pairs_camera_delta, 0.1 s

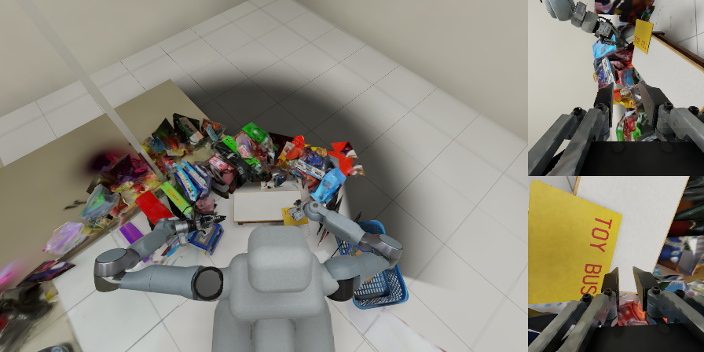R 187 180 1544, -22 1 97, -40 -91 -8, 18. L -212 221 1336, 90 -15 42, -28 54 79, 30. Camera 1647, -1 -47 -88

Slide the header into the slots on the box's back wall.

R: position x=-6 y=+28 z=-22 rotation rx=+8.0 ry=-4.3 rz=+1.7 grip=+12 | L: position x=+0 y=+0 z=+0 rotation rx=+0.0 ry=-0.1 rz=+0.0 grip=+1
